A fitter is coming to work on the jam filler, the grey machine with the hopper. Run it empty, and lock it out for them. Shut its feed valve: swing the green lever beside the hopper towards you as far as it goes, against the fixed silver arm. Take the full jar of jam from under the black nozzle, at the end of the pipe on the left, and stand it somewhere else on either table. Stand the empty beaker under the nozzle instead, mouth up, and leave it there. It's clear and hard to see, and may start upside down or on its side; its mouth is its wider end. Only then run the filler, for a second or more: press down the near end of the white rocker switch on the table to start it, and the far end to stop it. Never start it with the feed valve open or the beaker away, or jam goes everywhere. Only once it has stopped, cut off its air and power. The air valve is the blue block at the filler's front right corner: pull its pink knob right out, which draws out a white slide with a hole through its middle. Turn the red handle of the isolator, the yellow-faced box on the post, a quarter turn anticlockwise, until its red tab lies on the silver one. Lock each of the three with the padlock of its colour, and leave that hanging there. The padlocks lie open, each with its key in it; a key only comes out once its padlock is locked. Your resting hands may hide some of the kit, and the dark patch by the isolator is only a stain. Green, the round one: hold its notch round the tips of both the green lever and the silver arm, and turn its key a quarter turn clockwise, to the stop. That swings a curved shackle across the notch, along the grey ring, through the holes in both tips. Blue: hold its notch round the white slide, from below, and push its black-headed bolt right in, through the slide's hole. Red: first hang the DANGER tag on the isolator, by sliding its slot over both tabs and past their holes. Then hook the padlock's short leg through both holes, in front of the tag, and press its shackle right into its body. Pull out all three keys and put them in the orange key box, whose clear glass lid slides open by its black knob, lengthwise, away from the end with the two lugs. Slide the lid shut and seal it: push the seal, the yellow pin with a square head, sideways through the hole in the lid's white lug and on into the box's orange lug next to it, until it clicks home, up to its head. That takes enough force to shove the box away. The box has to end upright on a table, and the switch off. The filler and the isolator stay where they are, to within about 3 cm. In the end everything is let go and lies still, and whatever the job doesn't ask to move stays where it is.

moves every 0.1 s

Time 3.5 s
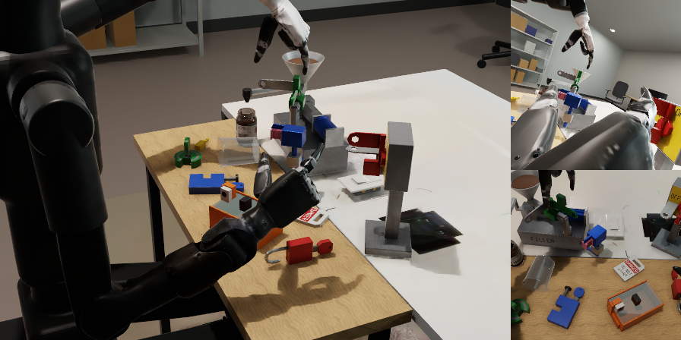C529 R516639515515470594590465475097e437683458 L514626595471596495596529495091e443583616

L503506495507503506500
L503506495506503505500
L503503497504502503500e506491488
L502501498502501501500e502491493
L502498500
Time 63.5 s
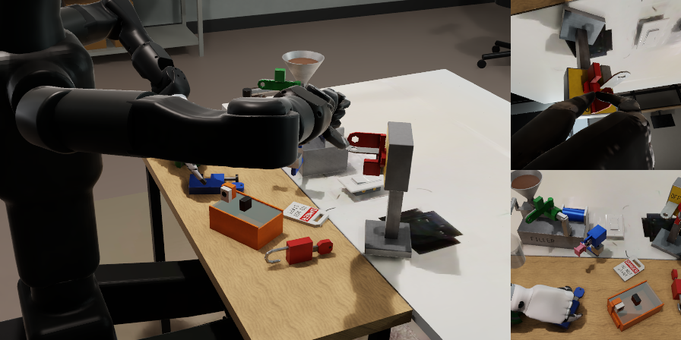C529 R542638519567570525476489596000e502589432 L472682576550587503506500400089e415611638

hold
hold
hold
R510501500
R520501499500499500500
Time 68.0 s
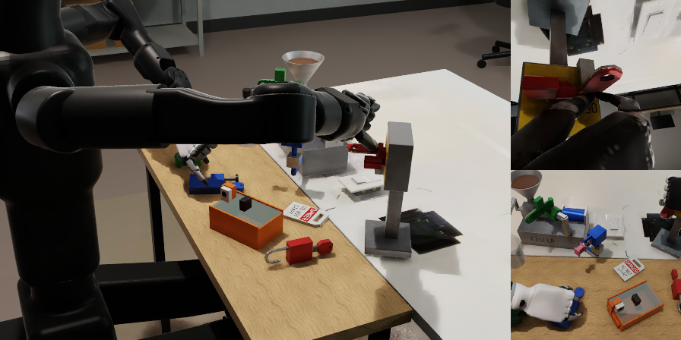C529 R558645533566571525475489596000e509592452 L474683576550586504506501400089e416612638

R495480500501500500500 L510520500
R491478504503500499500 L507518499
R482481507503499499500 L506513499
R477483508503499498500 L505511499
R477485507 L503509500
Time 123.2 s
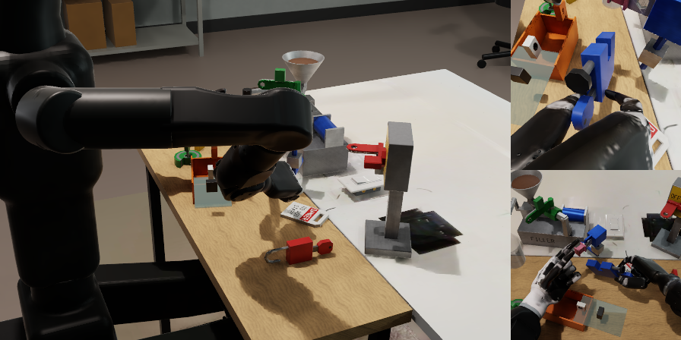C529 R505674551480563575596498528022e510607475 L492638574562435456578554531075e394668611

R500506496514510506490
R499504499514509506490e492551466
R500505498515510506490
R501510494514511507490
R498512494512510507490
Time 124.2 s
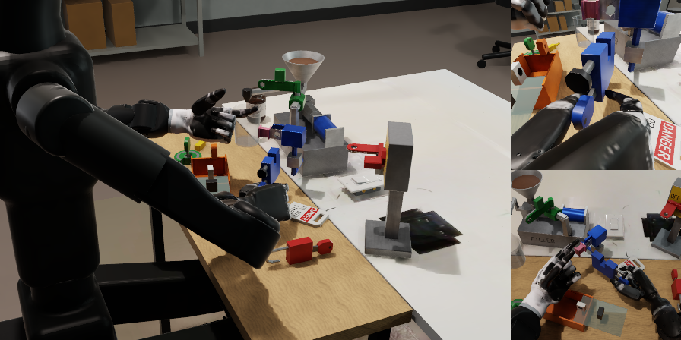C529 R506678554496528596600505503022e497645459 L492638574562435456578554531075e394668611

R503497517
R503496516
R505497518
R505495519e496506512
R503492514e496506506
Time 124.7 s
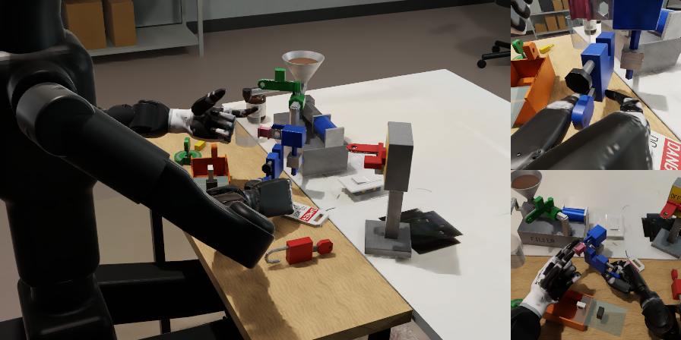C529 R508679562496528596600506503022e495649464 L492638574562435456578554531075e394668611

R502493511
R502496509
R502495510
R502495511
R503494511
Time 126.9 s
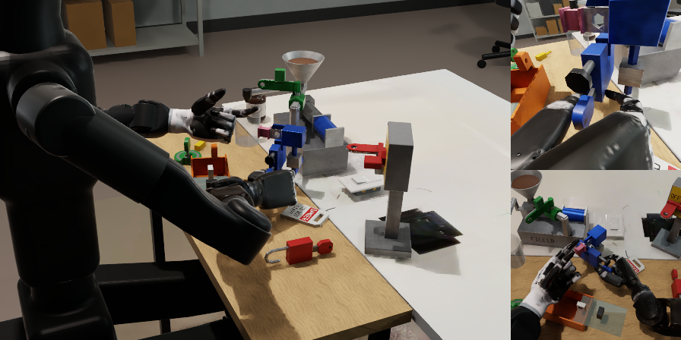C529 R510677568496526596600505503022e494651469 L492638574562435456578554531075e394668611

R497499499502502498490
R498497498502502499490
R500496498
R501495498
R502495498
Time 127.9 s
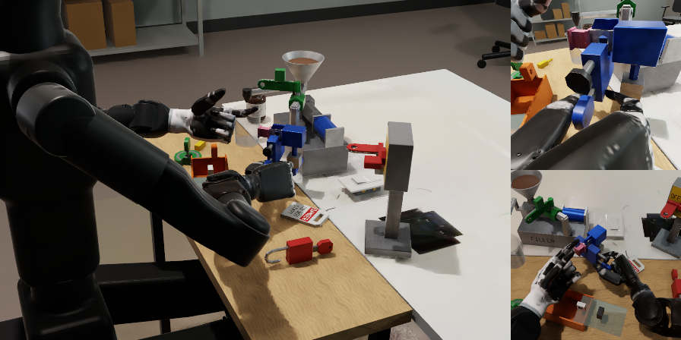C529 R509673568497524597600504502022e494651469 L492638574562435456578554531075e394668611

R501503498
R501502498
R501502498
R501502498
R501501498
hold
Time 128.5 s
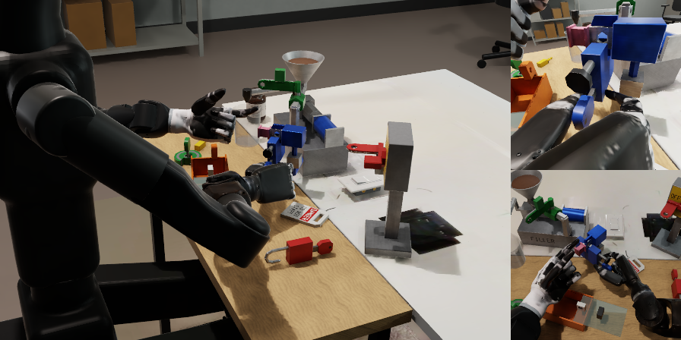C529 R509673568497524597600504502022e494651468 L492638574562435456578554531075e394668611

hold
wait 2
R500496500500501500490
R501492501500502501490
R501490503
R501489505
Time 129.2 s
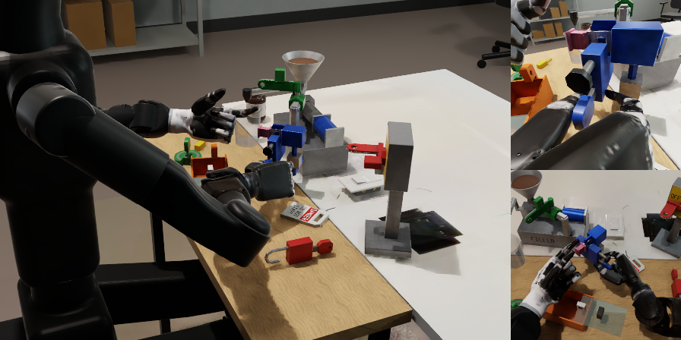C529 R509672568498525597600505500022e494651468 L492638574562435456578554531075e394668611

R501491504
R501492504502501500490
R501494503
R499497502
R499498502
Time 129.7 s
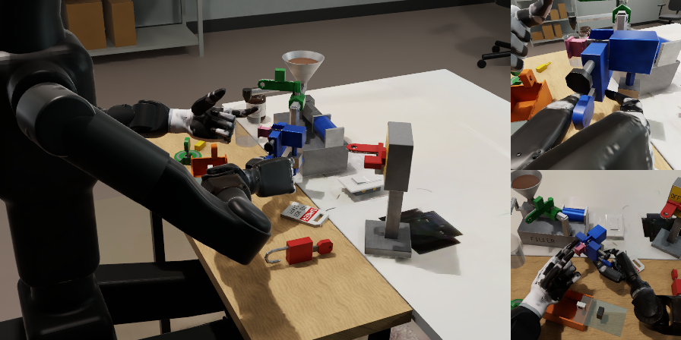C529 R510670568499524597600506499022e494650469 L492638574562435456578554531075e394668611

R500497502
R499498501
R499498501
R500498501
R500498501
R500498501
R499498501
R500498501
R500498501
R500498501
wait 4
L497498496503499497460
L494496492506499493460
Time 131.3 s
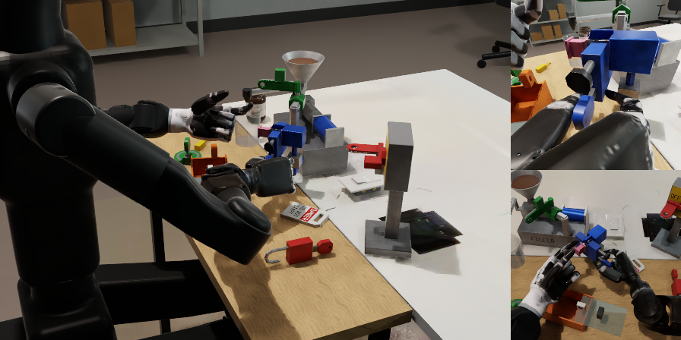C529 R510670568500524597600506499022e494651469 L491637574560435454580550534046e394669611

L491494489509499490460
L491493488511498488466
L491493488512498488482e495509488
L492494488513499488500e495509488
L493495490513499489500
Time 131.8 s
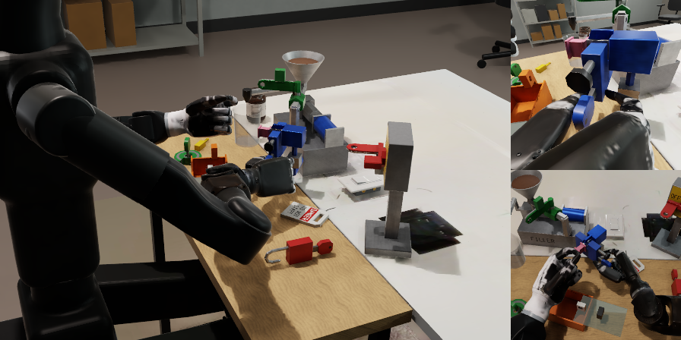C529 R510670568500524597600506499022e494651469 L486633568547435440587522545000e392672607

L494496492514499489500
L495496491515499489500
L496497491515500490500e500502497
L496498492516500491500e500502498
L498498495516499491500
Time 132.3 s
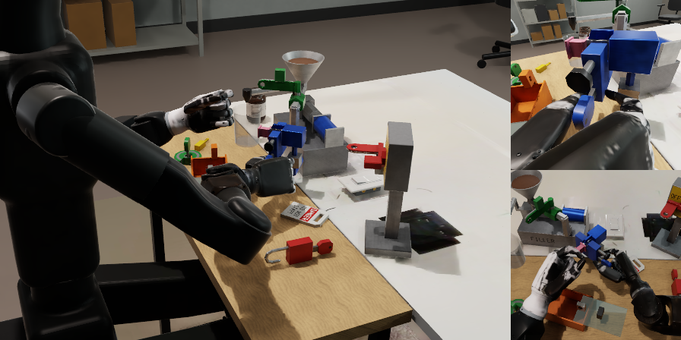C529 R510670568500524597600506499022e494650469 L483631563537447424588492548000e392672607

L499501493516500492500
L499501493517500491500
L500501494518500491500e504497503
L502503494518500493500e504498502
L504504497517499494500
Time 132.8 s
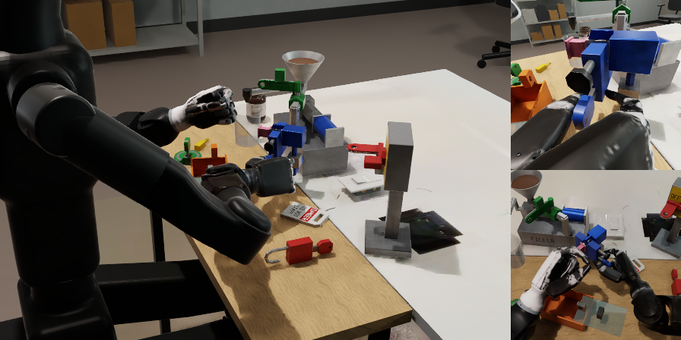C529 R510670568500524597600506499022e494650469 L483633559531468410585466541000e393670609

L504505496518500494500
L505507496518499494500
L505507496519500494500e508493507
L506508495519500495500
L507508498518499495500
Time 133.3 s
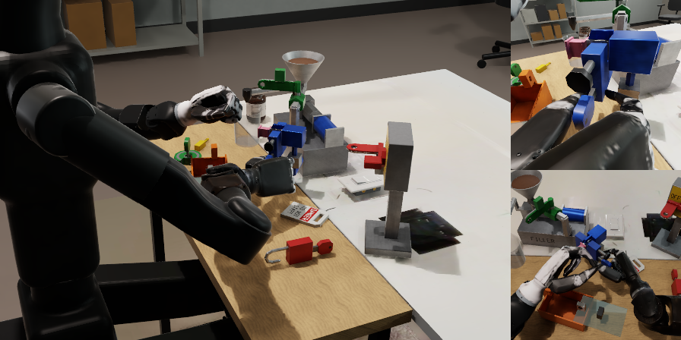C529 R510670568500524597600506499022e494650469 L485638557530496405580447528000e397666613

L508509498519499496500
L509511497519499496500
L509512497519499497500
L510513498519498497500
L510512498520498497500
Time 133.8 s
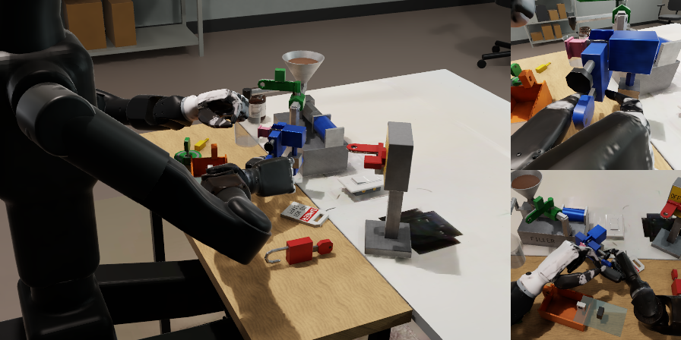C529 R510670568500524597600506499022e494650469 L489644556534526410576436510000e401662618

L510512497519498498500
L510511497519497498500
L509511497519497498500
L509510496519497498500
L510510496518497499500
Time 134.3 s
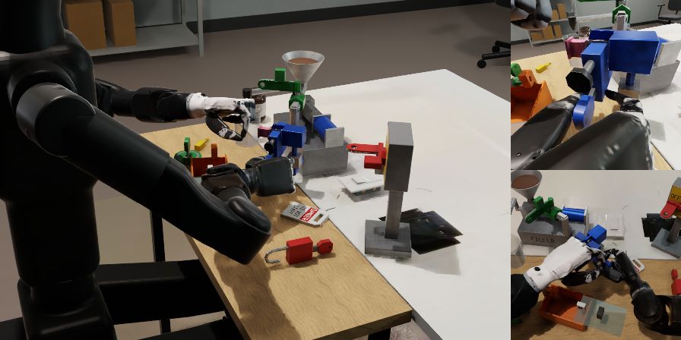C529 R510670568500524597600506499022e494650469 L495652555540554426575434492000e406657620

L509509495518497499500
L509508495519496499500
L509506495518495499500
L509505495517495499500e514503490
L508504493517495499500e513508485
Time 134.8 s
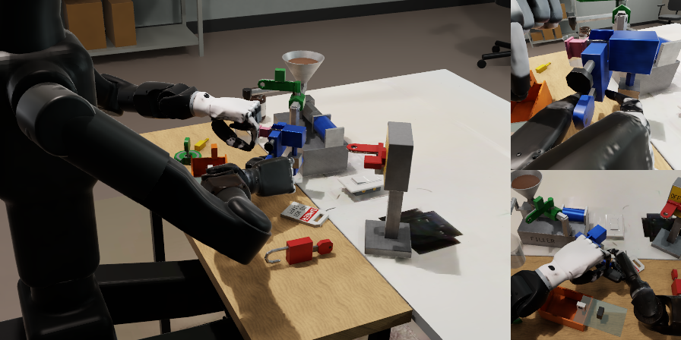C529 R510670568500524597600506499022e494650469 L499658555546576454577440477000e413655619

L507502493515493499500
L506501492515493499500
L506500491516493499500
L507498490516493498500e519511475
L507496489515493498500e518515470
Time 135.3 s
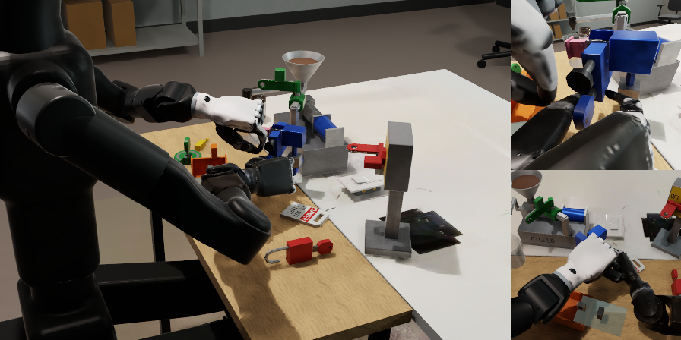C529 R510670568500524597600506499022e494650469 L504659555552584488580446472000e421657612

L505498488512491499500
L505500490512491499500
L506499492509494499500e511511474
L507497496506496499500e504513476
L506500505503497500500
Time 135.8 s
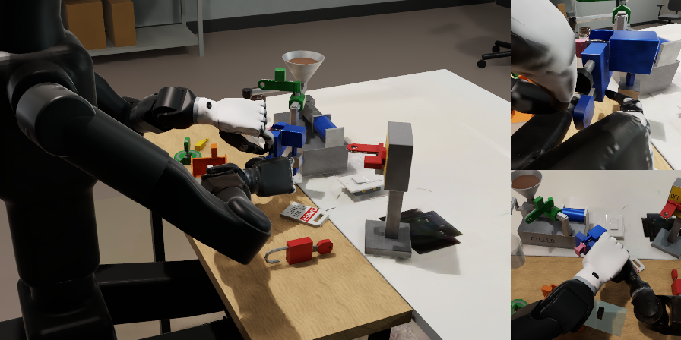C529 R510670568500524597600506499022e494650469 L506659553554584509582450473000e427662601

L505502510
L505500512e492509495
L503499510e491513489
L502501506
L502502506
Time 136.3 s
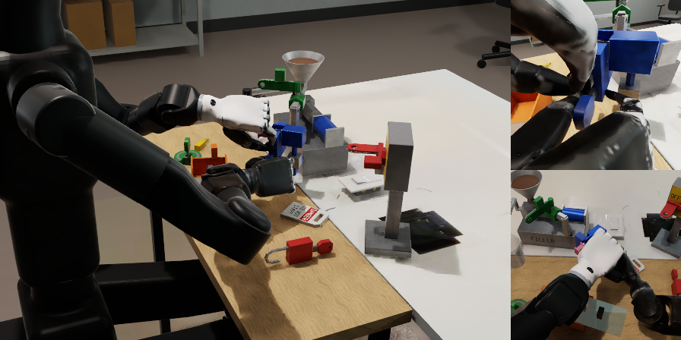C529 R510670568500524597600506499022e494650469 L508659557554584510582450473000e424665599

L502501506e495507492
L502500507e495508491
L503501509
L503501506
L502500505
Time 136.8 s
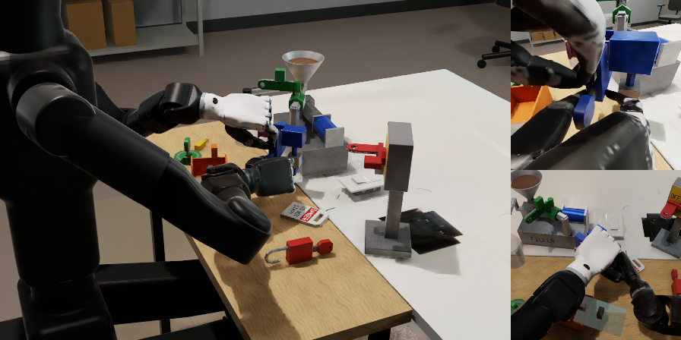C529 R510670569499524597600506499022e494650469 L509659559554584510582450473000e423667597

L501500503
L500501503
L500500502e499502497
L501500503
L501500501
hold
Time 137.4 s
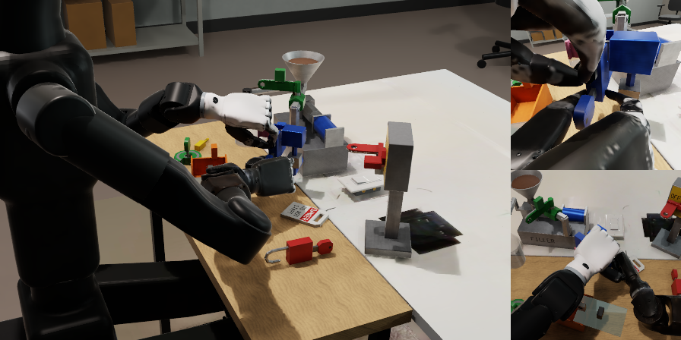C529 R509670569499524597600506499022e494650469 L509659560554584510582450473000e423667597

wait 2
L501501504
L502501507
L501500506
L501500506
L502500507
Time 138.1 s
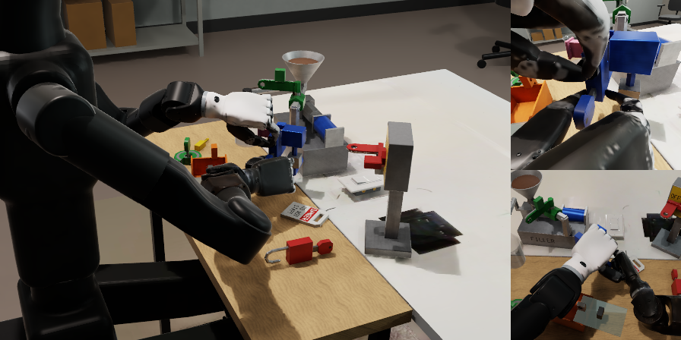C529 R509670569499524597600506499022e494650469 L510659562554584510582450473000e422667598

L502500507
L502500507e498501500
L502501507e498501501
L502499506
L501500505
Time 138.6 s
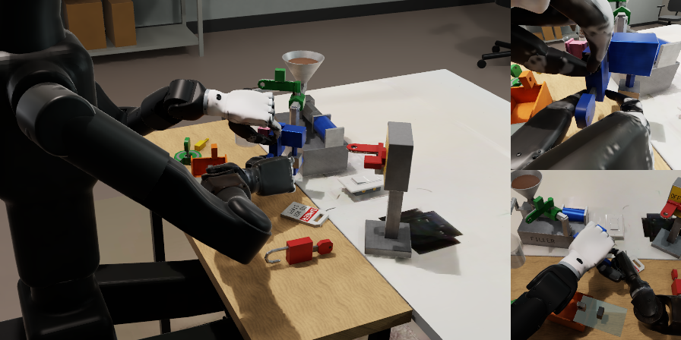C529 R510669569500524597600505499022e494650469 L511659564554584509582450473000e422667598

L500501504
L500501504
L500501504
L500501503
L500501503
L500501503
L500501503
L500501503
L500501502
L500501502
L500501502
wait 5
L501500503
L501500505
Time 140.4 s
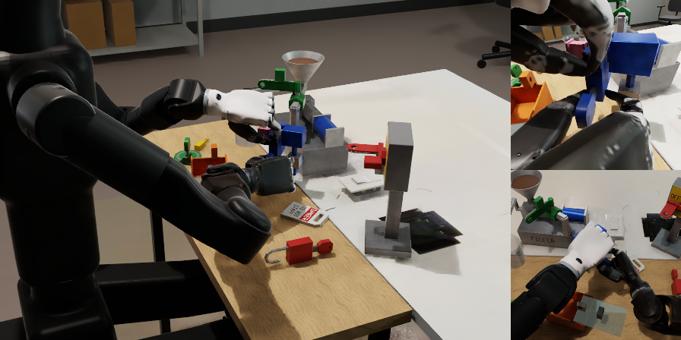C529 R510669569499524597600505499022e494650469 L510659564554584509582450472000e422666599

L501500504
L501500504
L502500504
L502500504
L501500504
L501500504
L502500504
L502500504
L501500504
L501500504
L502500504
L502500504
L501500504
R500500500499500500519 L501500504
R500501500499500500519 L502500504
R500500500500499500513 L502500504
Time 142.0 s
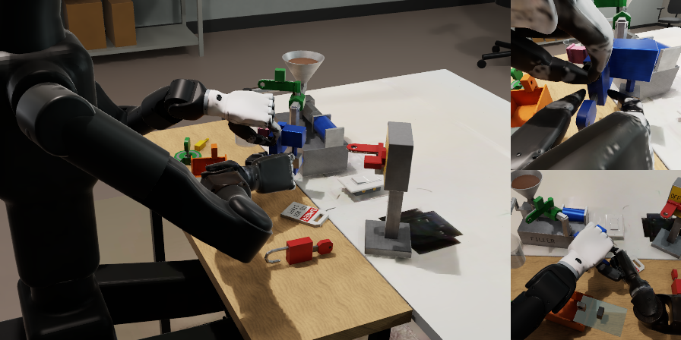C529 R509667569499522597600505499029e495650470 L510660564553584509582451472000e422666599

R500505499 L502497503
R500507498 L502497503
R500505499 L501497503
R499504499 L501497503
R497503491 L502497503
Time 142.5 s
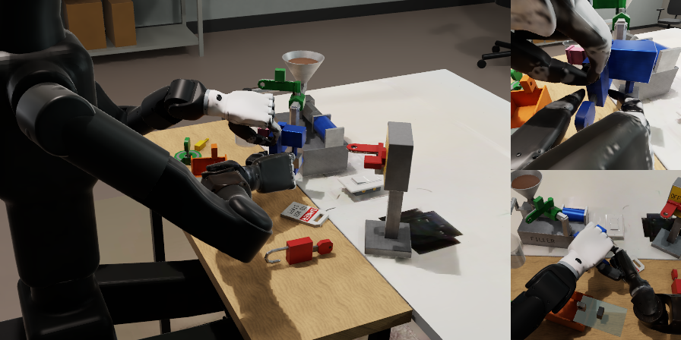C529 R510667569499522598600505500029e495650469 L510660564553584509582451472000e422666599

R496503485 L502497503
R496503483499501500500 L501497503
R498504487 L501498503
R498502489 L501498503
R498502490 L502497503
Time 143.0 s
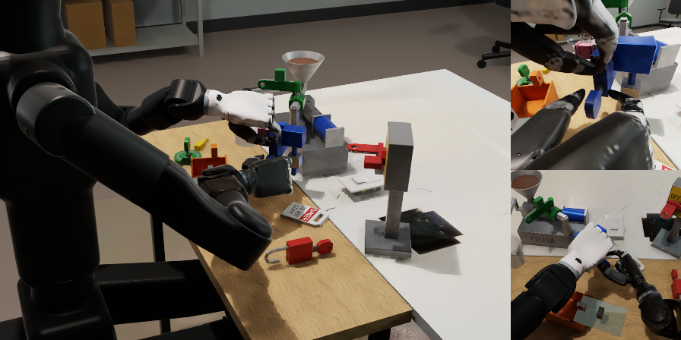C529 R508667564499522598600505500029e494650465 L510660564553584509582451472000e422666599

R498502490 L502497503
R499502490 L501497503
R499501490 L501497503
R499501490 L502497503
R499502492 L502497503
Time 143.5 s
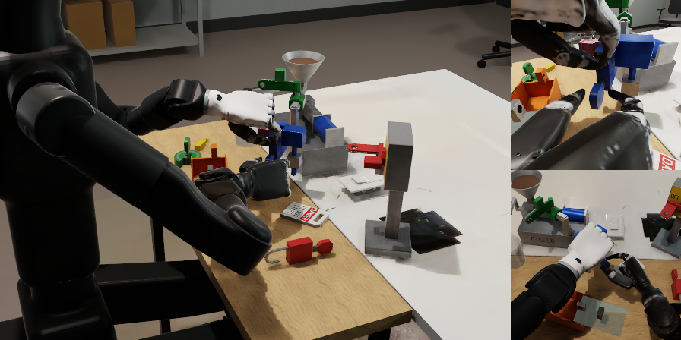C529 R507667560499522598600506500030e494650461 L510660564553584509582451472000e422666599

R500502495499500500467 L501497503
R500502497499500500467 L501498503
R500502498499500499495 L501498503
R499502499499500500495 L502497503
R499502499499500500495 L502497503
L502497503
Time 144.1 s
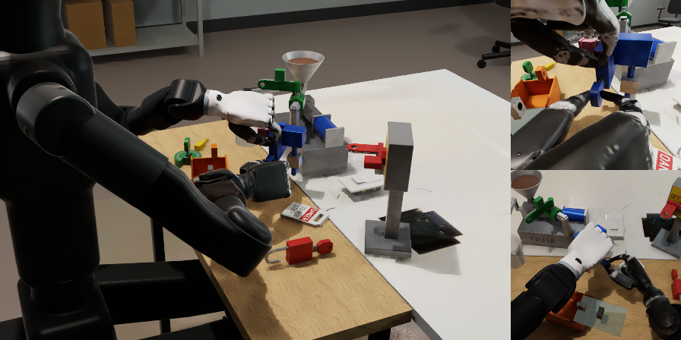C529 R507667560499523597600505500011e494650460 L510660564553584509583451472000e422666599

L502497503
L502497503
L502497503
L501497503
L501497503
L502497503
L502497503
L501497503
L501498503
L502497503
L502497503
L502497503
R499500496 L501497503
R498500492 L501497503
R497500489 L502498503
R496501488 L502498504
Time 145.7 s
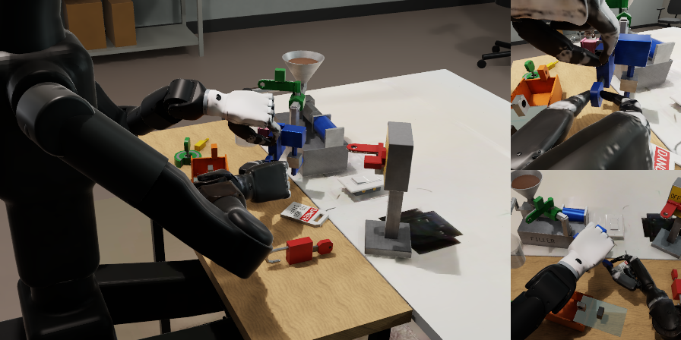C529 R506666557499523597600504500011e494649459 L510659564554584509582451471000e422666599

R495502487 L502498504
R495502487 L502499505
R495503488 L502500507501497499500
R496504491 L503500509501496499500
R496504492 L503500510501496499500
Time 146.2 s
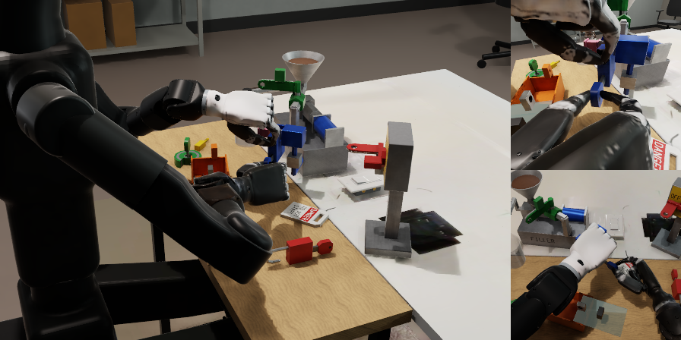C529 R505665554500522598600503500011e494649455 L510659562555583507581450470000e422666599

R495504491 L503500511501496500500
R495504489 L504500511501496500500
R495505489e493505488 L504500512501496500500
R496505492e493506491 L503501511501496500500
R496506493 L503502511501496500500
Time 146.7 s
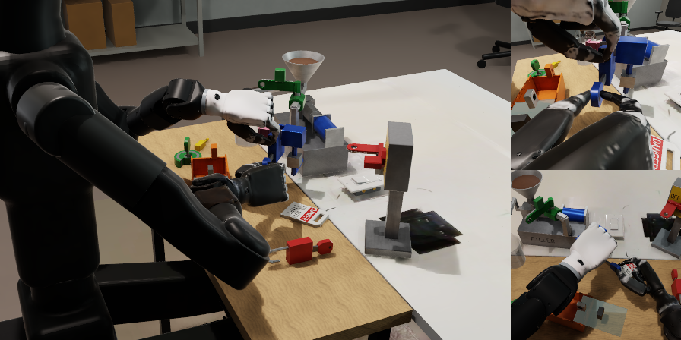C529 R505664552500522598600503499011e493650453 L510658562555583507581449470000e422666599

R497507494 L503503511501496501500
R497507494 L503503511501496501500
R497507494 L503503511501496501500
R497507494 L503503511501496501500
R497507494 L503503511501496501500
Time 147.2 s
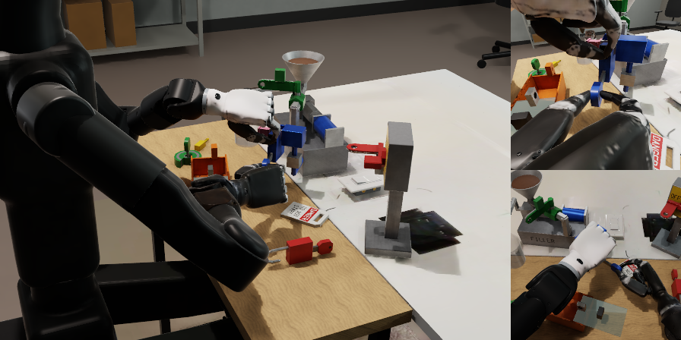C529 R504666550500523597600503499010e493650452 L510659563554583509582450471000e422666599

R498506497 L502503508
L501498503
R502496502 L501497503
R502496502 L501497503
R501498501 L501497503
